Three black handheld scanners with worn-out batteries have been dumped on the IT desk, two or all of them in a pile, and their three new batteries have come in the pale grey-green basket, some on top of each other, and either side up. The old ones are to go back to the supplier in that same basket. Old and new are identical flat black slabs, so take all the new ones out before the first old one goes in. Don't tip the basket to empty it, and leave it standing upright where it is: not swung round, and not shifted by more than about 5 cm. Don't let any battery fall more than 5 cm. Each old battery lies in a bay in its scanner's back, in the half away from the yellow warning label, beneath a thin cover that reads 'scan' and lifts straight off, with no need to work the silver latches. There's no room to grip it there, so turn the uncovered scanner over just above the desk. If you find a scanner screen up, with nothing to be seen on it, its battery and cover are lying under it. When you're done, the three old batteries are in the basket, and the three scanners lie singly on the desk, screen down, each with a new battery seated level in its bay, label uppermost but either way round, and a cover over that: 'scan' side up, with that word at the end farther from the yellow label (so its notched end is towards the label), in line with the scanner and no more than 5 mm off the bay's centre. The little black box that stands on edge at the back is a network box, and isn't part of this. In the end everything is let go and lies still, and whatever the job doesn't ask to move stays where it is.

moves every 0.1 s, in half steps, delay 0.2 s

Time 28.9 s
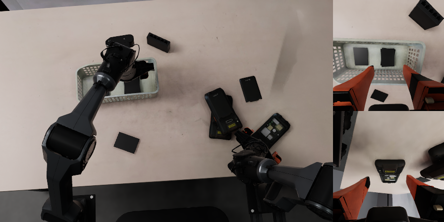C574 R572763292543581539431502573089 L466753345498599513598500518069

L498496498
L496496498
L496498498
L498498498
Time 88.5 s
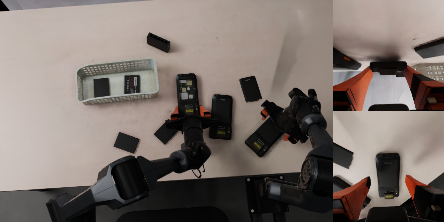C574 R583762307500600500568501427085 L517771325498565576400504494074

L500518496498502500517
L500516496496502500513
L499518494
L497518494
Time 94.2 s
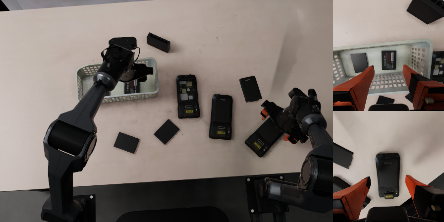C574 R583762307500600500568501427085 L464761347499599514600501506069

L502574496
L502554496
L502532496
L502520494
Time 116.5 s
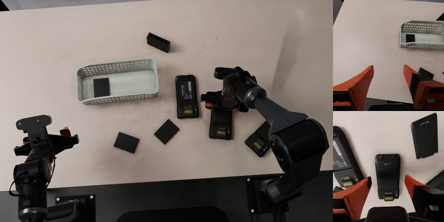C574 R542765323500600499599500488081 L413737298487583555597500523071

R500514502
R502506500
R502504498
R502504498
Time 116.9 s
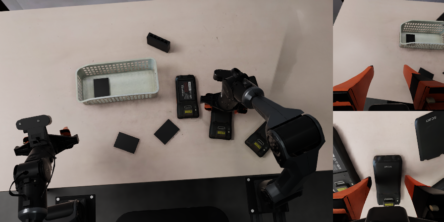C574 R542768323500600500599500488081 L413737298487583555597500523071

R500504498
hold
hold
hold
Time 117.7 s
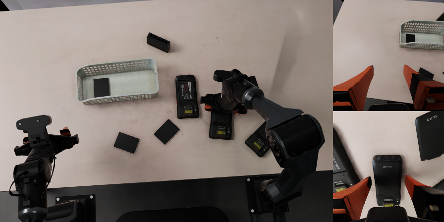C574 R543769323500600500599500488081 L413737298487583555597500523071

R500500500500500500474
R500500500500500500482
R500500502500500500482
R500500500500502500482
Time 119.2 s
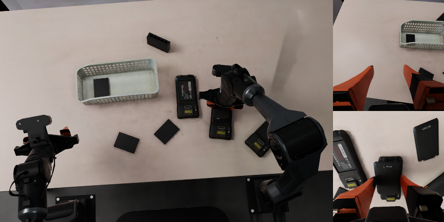C574 R539761326500600500599500490059 L413737298487583555597500523071

R372528568498480500490
R398528546496484498490
R421524530496488498490
R457512512498492498490
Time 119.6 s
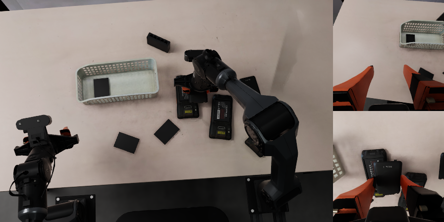C574 R517764340499600501600501503059 L413737298487583555597500523071

R482502504
R496496502
R500494502
R500496502
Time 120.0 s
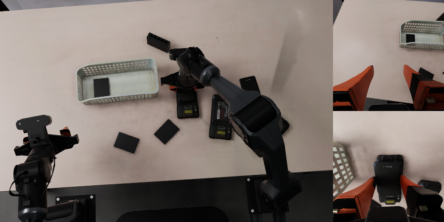C574 R512766341499600501600501506059 L413737298487583555597500523071

R502496500
hold
hold
hold
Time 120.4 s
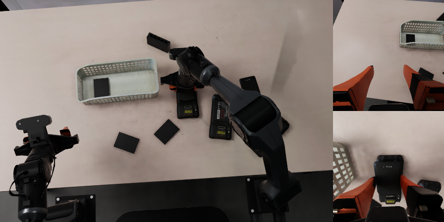C574 R512766341499600500600501506059 L413737298487583555597500523071

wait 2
R506506500500504502490
R510514499502506502490
R510518499
R508520501
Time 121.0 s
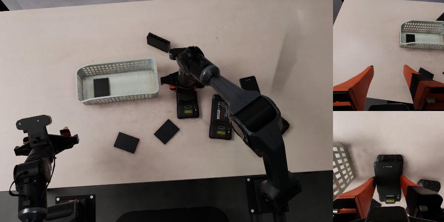C574 R512766341500600500600500506059 L413737298487583555597500523071

R504510504
R504506504
R504506504
R506506502
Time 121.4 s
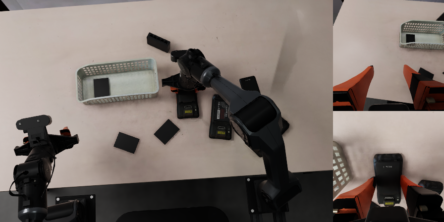C574 R513768341500600500600500505059 L413737298487583555597500523071

R506504502
R506504502
R504502502
hold
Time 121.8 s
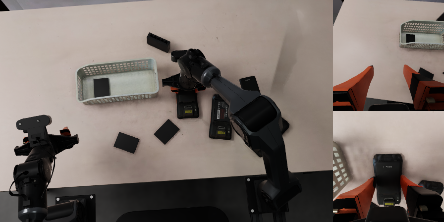C574 R513768341500600500600500504059 L413737298487583555597500523071

R500500502500500500514
R500500500500500500513
R500500500500500500509
hold
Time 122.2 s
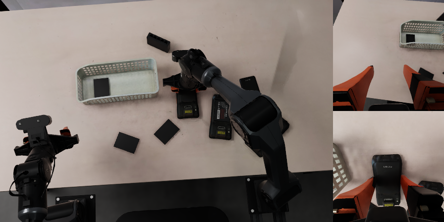C574 R513769341499600501600501504065 L413737298487583555597500523071

hold
hold
R500486500500500500515
R502470500500500500515
R502460498500500500509
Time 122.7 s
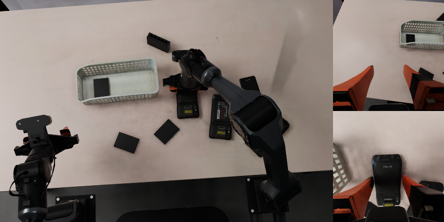C574 R513769341499600501600501504073 L413737298487583555597500523071

R500452500
R500462500
R500474500
R500484500
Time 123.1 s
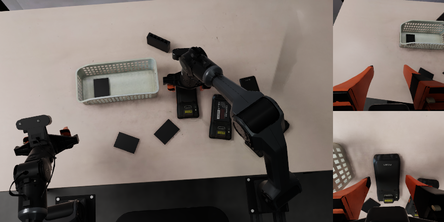C574 R513765341499600501600501503085 L413737298487583555597500523071

R500488502
R498488502
R500490502
R500492500
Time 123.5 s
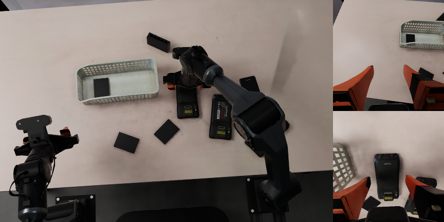C574 R513763341499600501600501503085 L413737298487583555597500523071

hold
hold
hold
hold
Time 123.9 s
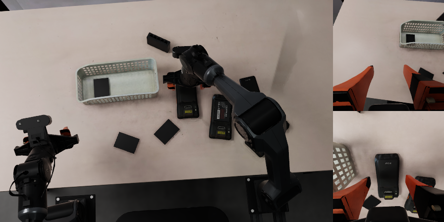C574 R513762341499600501600501503085 L413737298487583555597500523071

R521490510502502500500 L509496511495514508524
R543478518506506502500 L516492523493528515524
R584458525512512505500 L534484547487554531513
R618446528516516505500 L545482562483572541500
R641440524518518505500 L560484571480584549500
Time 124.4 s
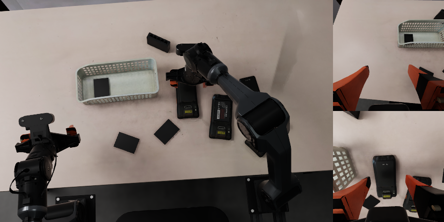C574 R519758343498600503600502499085 L416736301489583554599506511095

R647440518522518504500 L568488574482588551500
R650444502522518502500 L578494573484590553500
R651448492524518500500 L587498569483590555500
R650452478524518498500 L597500566487590555500
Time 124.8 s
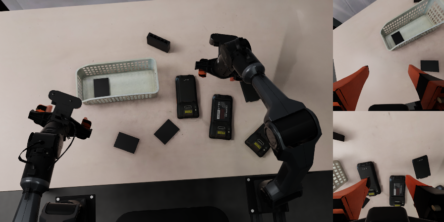C574 R540748346495599512599506487085 L425734313492586551591527469095

R651456468524518496500 L605504563489590555500
R648460452525520492500 L614510558492588553500
R645464440525522490500 L622512552494588554500
R639472425525522486500 L631518541496588554500
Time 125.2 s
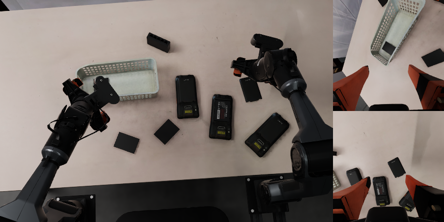C574 R567738340498596527596510473085 L446734326493587549547546424095

R633478415523524484500 L638522533497588556500
R623486400524526480500 L645526522499588556500
R616492389524526478500 L647530514502586554500
R602502380522528476500 L648532500506584553500
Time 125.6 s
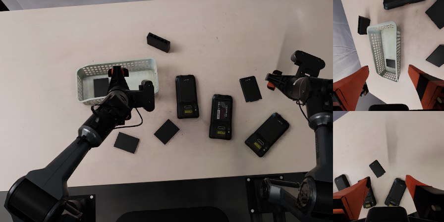C574 R587734328507592537591509460085 L467737332494586550498550413095

R590508377518528471500 L647534490508582553500
R564512401514524475500 L644536478510580551500
R544514425510518479500 L643538470510578549500
R525508460505508486500 L640540459512574547500
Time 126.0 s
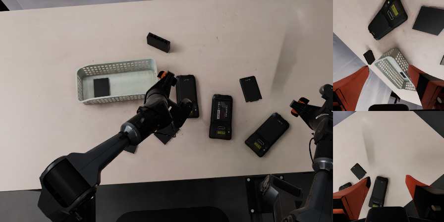C574 R604734305527585545582504443085 L497744331498583555440543432095

R515504485503500490500 L636540451514572547500
R508502499500496494500 L632542439516570545500
R504502502 L628542432518570546500
R502504504 L617542425519566542500
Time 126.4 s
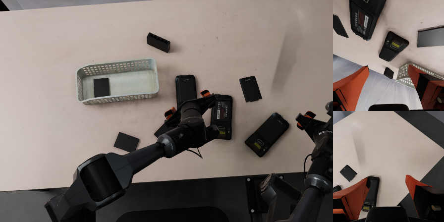C574 R607735300534582546580501440085 L521753322503580560410528467095

R502504504 L609540423521562540500
R502502504 L581530438517548532500
R500502502 L558520453516534523500
L528506476511518515500
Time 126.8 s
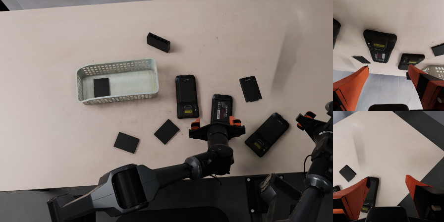C574 R607735300534582546580500440085 L539760310510577563401513500095

L506498495507508509500
L498494504505502506500
L496492506506500504500
L496492504506500504500
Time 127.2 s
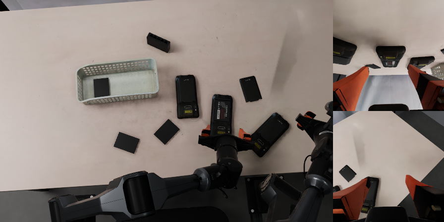C574 R607735301534582547580500441085 L545763305512575565401506512095

L496494504504500504500
L498494502
hold
hold
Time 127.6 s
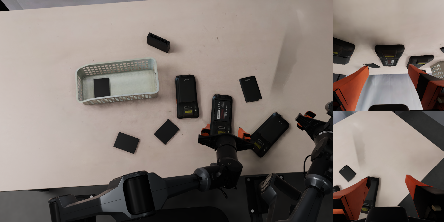C574 R607735301534582547580500441085 L544763305511574566401504512095

hold
hold
hold
hold
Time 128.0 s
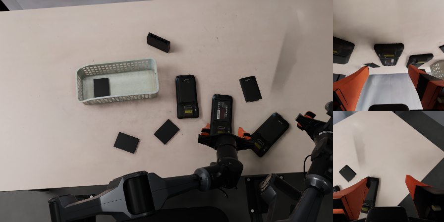C574 R607735301534582547580500441085 L544762306511574566401504512095

hold
L500520506500498498500
L497538510
L497554510
L499564508500498498500
L500554506
L500540504
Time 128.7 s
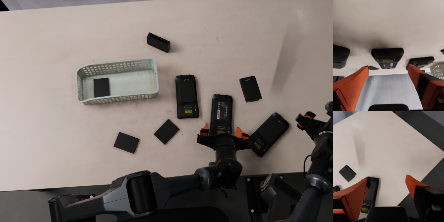C574 R607735301534582547580500441085 L543767306509574567401502512095

L500522502
L502510502
L500506500
L500506500
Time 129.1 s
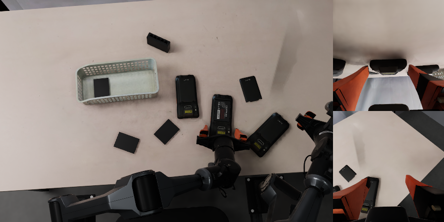C574 R607735301534582547580500441085 L543773307509573567401502511095

L500506500
L500506500
L500504502
hold
L500500502500500498460
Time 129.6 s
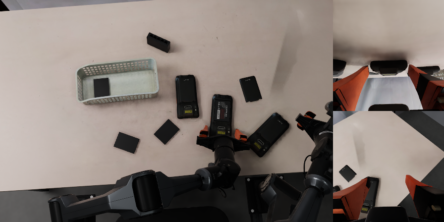C574 R607735301534582547580500441085 L544773306510574567401503511095

L500500500500500500460
L500500500500500500472
L500498500500500500481
L500498500500500500481
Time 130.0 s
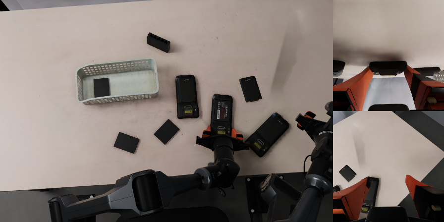C574 R607735301534582547580500441085 L543774307510574567401504511074

L500498500500500500481
L498474500
L498448500
L496408500498494496490
L496368502497490492490
L498364504490470473490
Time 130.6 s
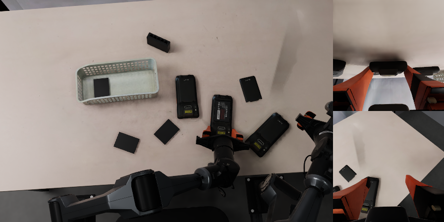C574 R607735301534582547580500441085 L543773306510575566401503511074

L500380506482452456490
L498412504476438446490
L494436501473432442490
L498446500471430439490
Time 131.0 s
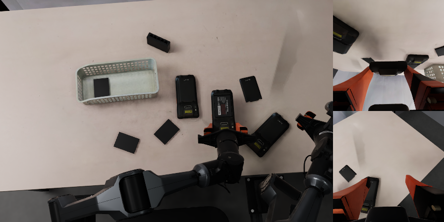C574 R607735301534582547580500441085 L543755307510579561403520490074

L504448498471430437490
L506444497471430439490
L508440497471430441490
L510436495469430441490
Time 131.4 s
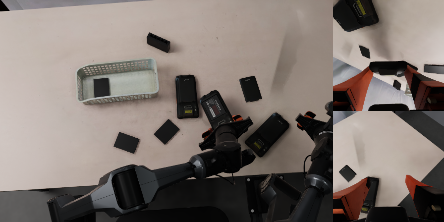C574 R607735301534582547580500441085 L542751307511584553420539454074

L513434493467428441490
L515432493465428443490
L517430491465430443490
L517426491462430445490
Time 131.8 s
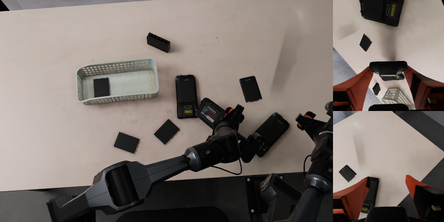C574 R607735301534582547580500441085 L541746307515589543458545421074

L519424490462430445490
L521422490460430445490
L523424488458432446490
L523454490458436448490
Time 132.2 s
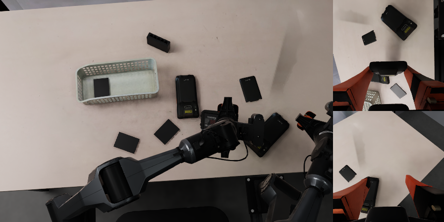C574 R607735301534582547580500441085 L542739306525592531510530405074

L523486490460440451490
L521516492475460464490
L521532494488478475490
L520512498497492484490
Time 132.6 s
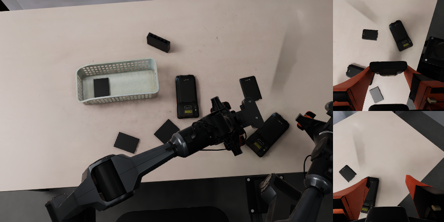C574 R607735301534582547580500441085 L543741304534592522545505411074

L520488500501498486490
L520474502503500488490
L518474501503500488490
L518474499503500488490
